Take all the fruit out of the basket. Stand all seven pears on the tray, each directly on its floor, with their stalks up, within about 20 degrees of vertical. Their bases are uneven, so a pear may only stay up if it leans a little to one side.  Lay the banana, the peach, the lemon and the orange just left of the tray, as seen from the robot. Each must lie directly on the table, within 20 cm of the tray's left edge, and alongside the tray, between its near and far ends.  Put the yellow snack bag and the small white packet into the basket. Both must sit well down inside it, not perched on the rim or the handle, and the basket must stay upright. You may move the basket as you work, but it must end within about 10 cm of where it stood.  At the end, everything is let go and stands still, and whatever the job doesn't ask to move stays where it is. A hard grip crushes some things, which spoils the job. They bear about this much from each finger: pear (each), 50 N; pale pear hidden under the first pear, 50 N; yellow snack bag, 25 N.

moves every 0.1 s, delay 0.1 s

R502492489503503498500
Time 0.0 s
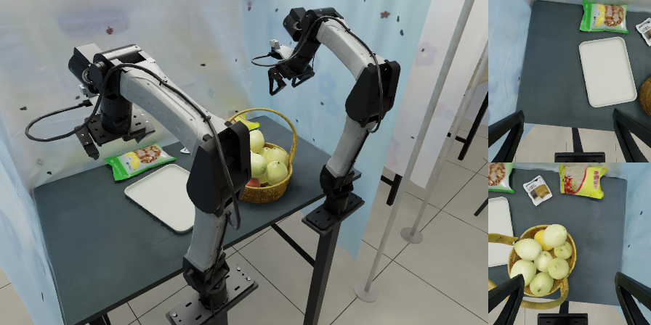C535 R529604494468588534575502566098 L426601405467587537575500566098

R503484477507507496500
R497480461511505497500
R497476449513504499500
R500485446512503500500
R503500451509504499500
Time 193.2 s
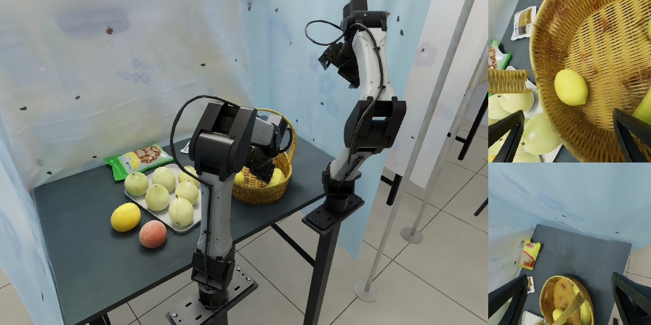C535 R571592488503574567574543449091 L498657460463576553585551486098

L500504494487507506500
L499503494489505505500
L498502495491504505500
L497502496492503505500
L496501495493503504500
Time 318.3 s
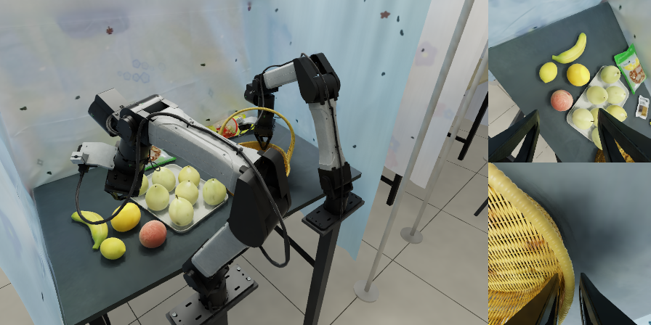C535 R517667508498600493521507597022 L429619392455584529497466594065

R500502499500500500494
R500502499500500500494
R500502499500500500494
R501502500500499500495
R501502500500499499495
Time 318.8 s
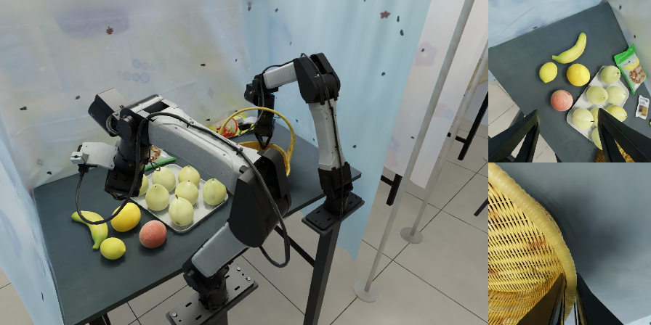C535 R517667508498600492521508597012 L429619392455584529497466594065

R501502500500499499495
R501502500
R501502500
hold
R501502500
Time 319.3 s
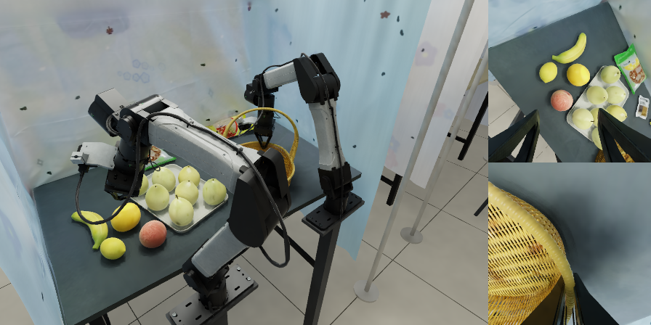C535 R517667508498600492522508597009 L429619392455584529497466594065

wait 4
R503501501
R504500502
R508499506
R513499509
R519498515500499499500
R522497519
R524497522
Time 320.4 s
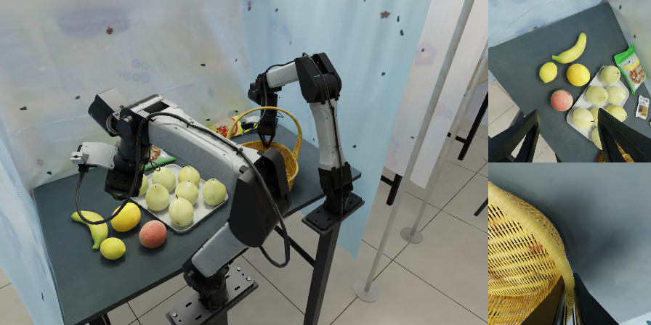C535 R521667510498600492520508598009 L429619392455584529497466594065

R525497525
R528498527
R529498528
R530498529
R530498529
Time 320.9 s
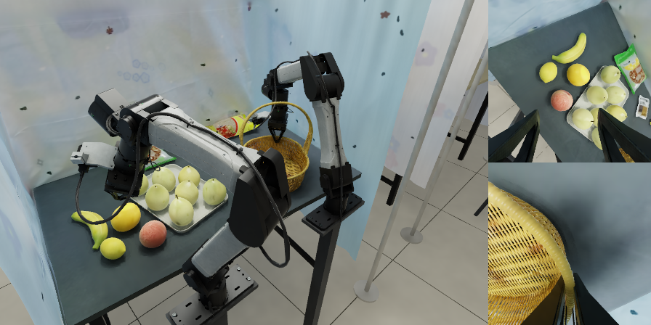C535 R531667519498600492520508598009 L429619392455584529497466594065

R529498528
R528498526
R525498524
R523498523499500499500
R520499519
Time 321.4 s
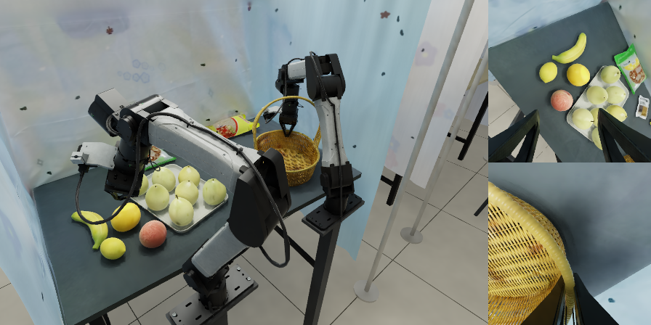C535 R542667530498600493520507598009 L429619392455584529497466594065

R518500517
R514500512500501499500
R510500509
R507500506
R505500506
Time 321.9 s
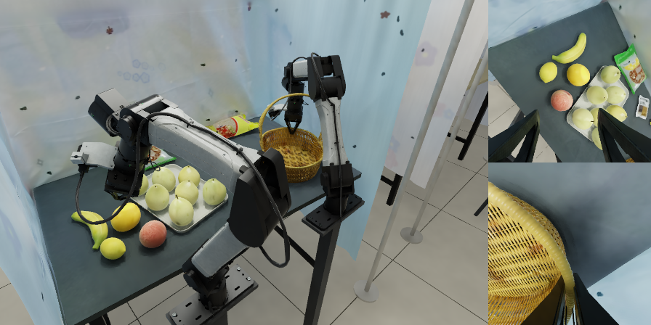C535 R546667534498600493520508598008 L429619392455584529497466594065

R505500506
R505500506
R505500506
R505500506
R504500505
R503501503
hold
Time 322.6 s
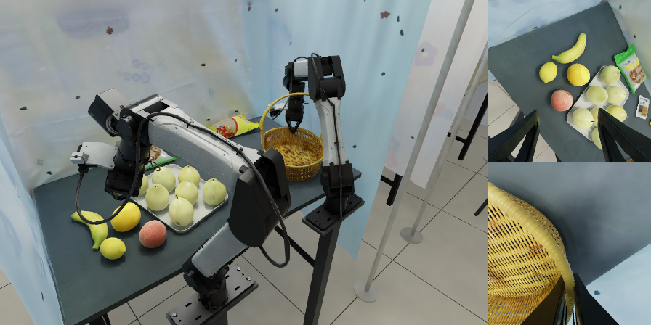C535 R547667535498600493520507598008 L429619392455584529497466594065

hold
R500501501500501500537
R500501501500501500537
R499500500500501501522
R498500499
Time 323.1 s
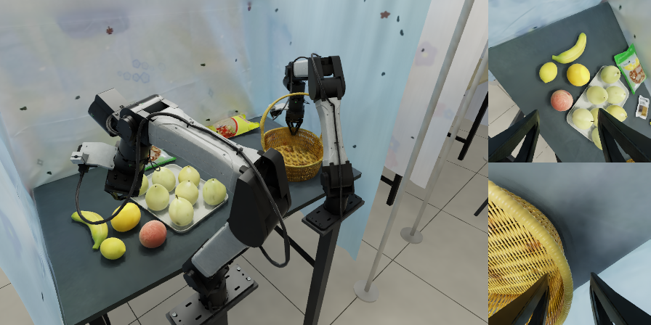C535 R549667536500600493520507598044 L429619392455584529497466594065

R497500499
R497500499
R497500499
R497500499
R497500499
R497500499
R498500499
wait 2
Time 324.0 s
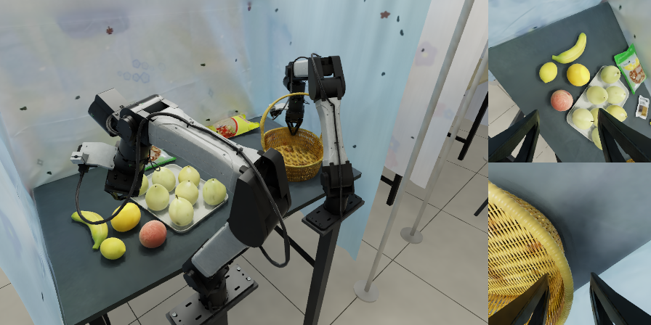C535 R548667536499600493520507598044 L429619392455584529497466594065

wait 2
R501493495498500499500
R502485491495500499500
R503473491495500499500
R503463492495500499500
R502463494496500499500
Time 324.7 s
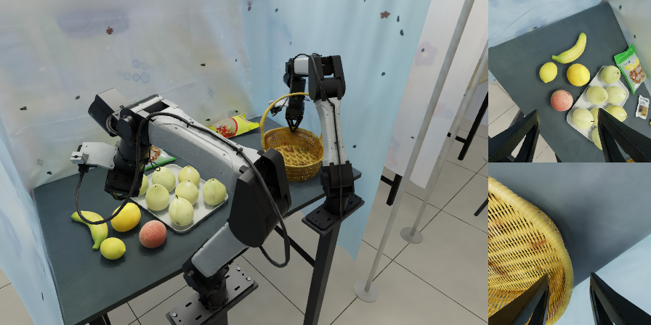C535 R548662536498600493521507598044 L429619392455584529497466594065

R502465494496501500500
R486473498500503502500
R470478503503505505500
R446487502506505508500
R427492502508504510500
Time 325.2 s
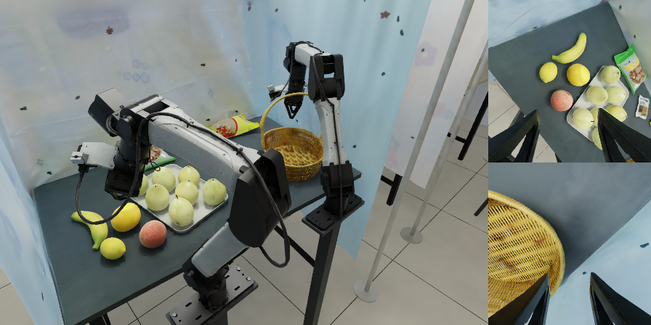C535 R544649540495600499525502597044 L429619392455584529497466594065

R414500501508503512500
R412503503510504513500
R416508503509505514500
R417512503509505514500
R416514502508505515500
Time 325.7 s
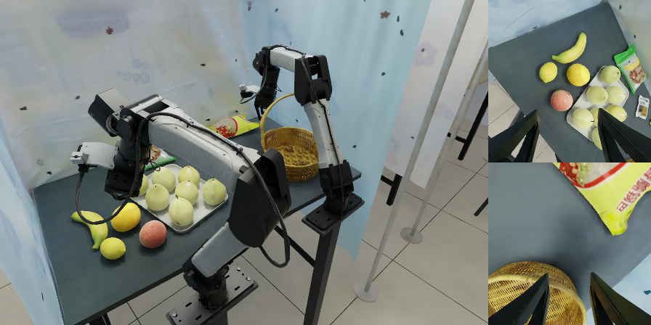C535 R513651537483598506526498597044 L429619392455584529497466594065

R414517501508505516500
R413521497506504516500
R415522494505503516500
R423520492504503515500
R431517490504502514500
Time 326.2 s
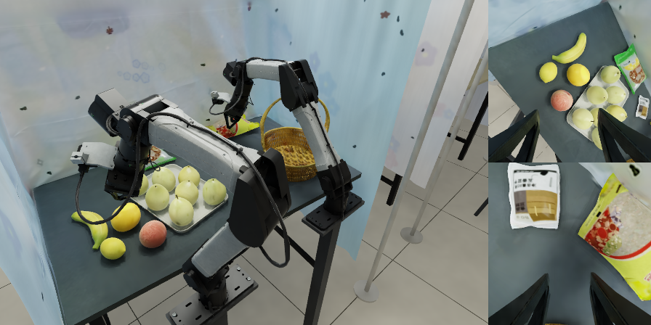C535 R482657532468594512528497596044 L429619392455584529497466594065

R444514491503502512500
R453511493503502511500
R463509496503501509500
R469509497503501508500
R474508498502500506500
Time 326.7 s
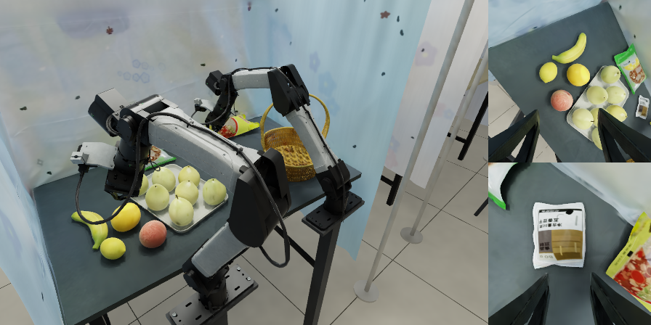C535 R465662527459590513530500595044 L429619392455584529497466594065

R478508497502500505500
R482506498502499504500
R485503500503499504500
R488502501503499503500
R489503501503499503500
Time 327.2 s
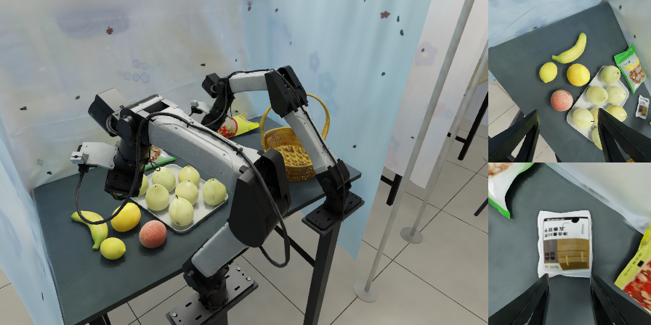C535 R462664526456589513531501595044 L429619392455584529497466594065

R490503501502499502500
R490503500502499502500
R491502500502499502500
R493501501
R496500501
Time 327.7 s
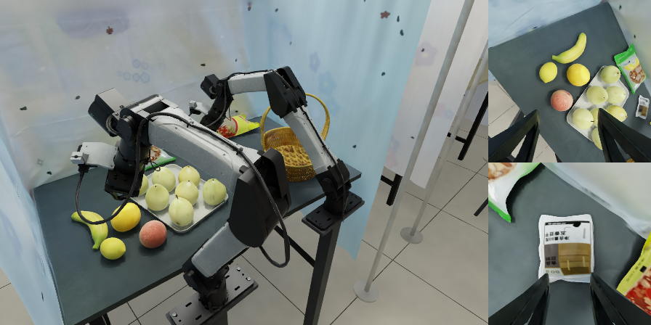C535 R460664526455588514530500595044 L429619392455584529497466594065

hold
R501502501
R501502500
hold
hold
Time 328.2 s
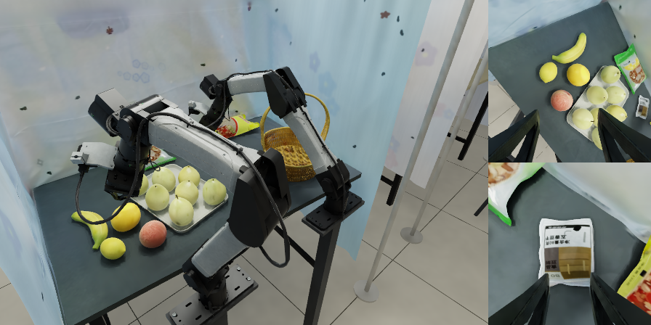C535 R459664526454588515530500595044 L429619392455584529497466594065

hold
hold
R497505501501500500540
R492510503501500501540
R487519504501500501533
R484525503501500500514
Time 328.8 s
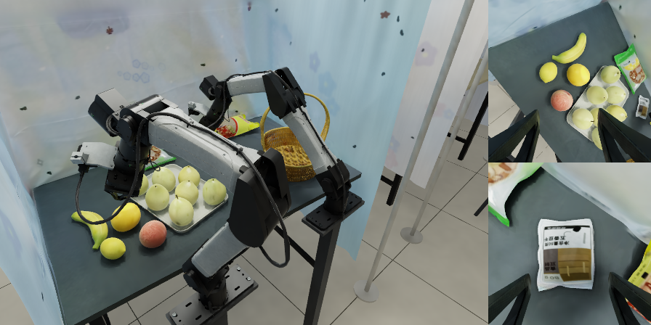C535 R458667527454588515530500595087 L429619392455584529497466594065

R483524504501500500507
R482517506
R482506510504500503500
R483498512505501504500
R486497510504501503500
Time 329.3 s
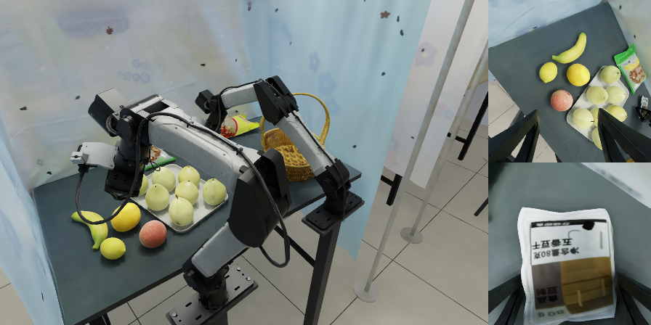C535 R454680526456589512530502596097 L429619392455584529497466594065

R488499508503500502500
R490499506503500501500
R491498506
R494498505
R495498505
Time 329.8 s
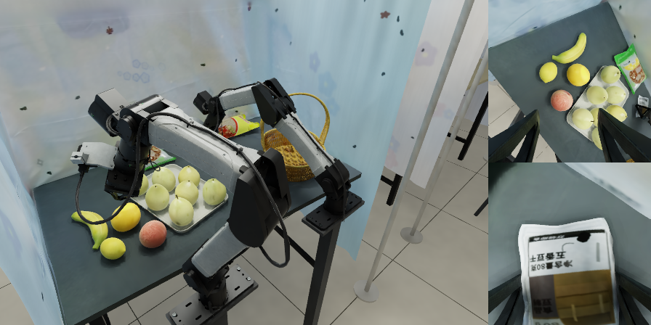C535 R452681527455588513530501596097 L429619392455584529497466594065

R496498504
R496498504
R496498504
R496498504
R497498503
R498498502
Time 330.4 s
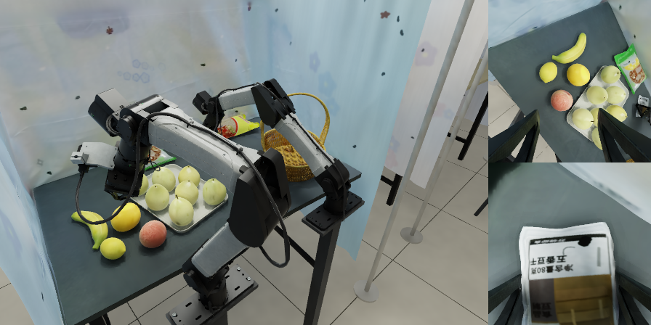C535 R451681528454588514529500596097 L429619392455584529497466594065

R499498502
R500498502
R500498501
R501498501
R500498501
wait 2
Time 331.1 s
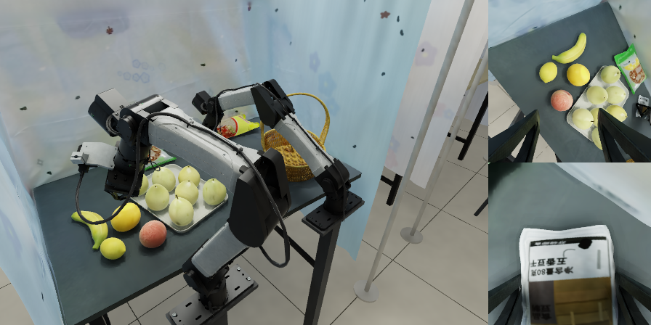C535 R450681528454588515530500595097 L429619392455584529497466594065

hold
R501499500499500500495
R501499500499500500495
R501499499499500500492
R501500499499500500492
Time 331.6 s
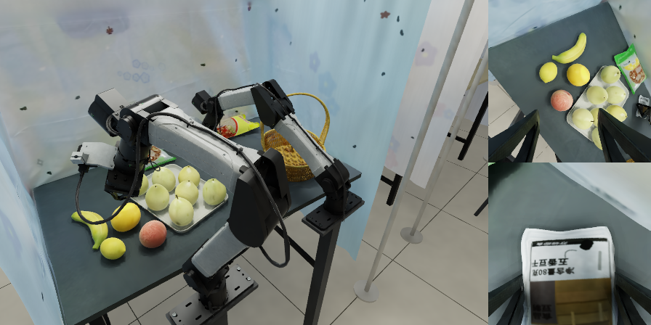C535 R450680529454588515530499595092 L429619392455584529497466594065

R501500499499500500492
R501500499499500500492
R501500499499500500495
R501500499499500500495
R501500499499500500506
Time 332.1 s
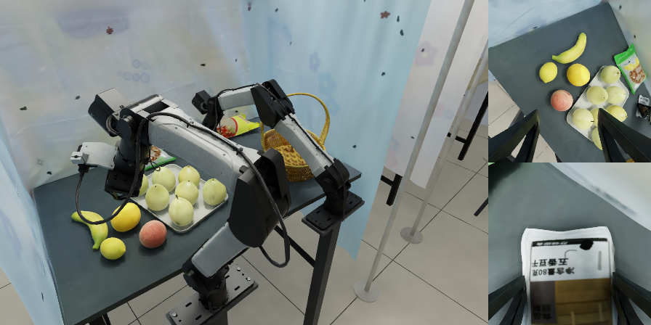C535 R450680529454588515530499595089 L429619392455584529497466594065

hold
R501500498
hold
R500500498
R500500498
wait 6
R503495497499500499500
R506490495498500497500
R507479493498498497500
R509469492497497496500
R520456496499492497500
R530445501502487497500
